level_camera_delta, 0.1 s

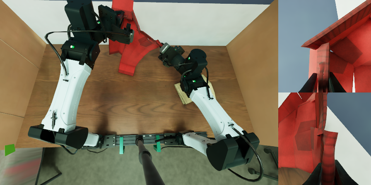R 130 433 382, -54 14 83, 59 -64 49, 12. L -59 317 424, 50 17 85, -16 98 -11, 12. Camera 785, 3 95 32, 100 -4 0

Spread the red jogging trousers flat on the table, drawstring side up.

R494511493493500505488 L497481492509497503488
